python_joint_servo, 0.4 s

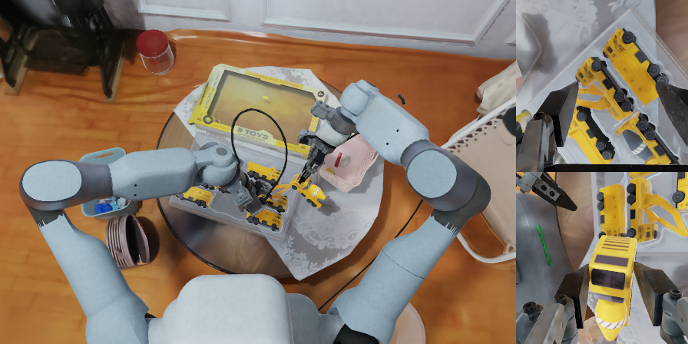R joints -118 -61 55 76 84 -27 -78, 437 -175 230, -39 42 -82, 80 -28 -53, 38. L joints -49 -62 91 -107 -29 2 47, 368 -51 176, -7 -38 -92, -49 82 -29, 66. Camera 65 -37 1254, 36 0 -93, -2 -100 0
right.servo_j([-2.064, -1.063, 0.957, 1.324, 1.460, -0.479, -1.363])
right.gripper.move(0.038)
left.servo_j([-0.853, -1.077, 1.586, -1.873, -0.506, 0.031, 0.825])
left.gripper.move(0.066)

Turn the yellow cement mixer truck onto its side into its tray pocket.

right.servo_j([-2.251, -0.804, 0.966, 1.477, 1.951, -0.527, -1.175])
right.gripper.move(0.024)
left.servo_j([-0.906, -0.956, 1.528, -1.935, -0.140, -0.386, 0.744])
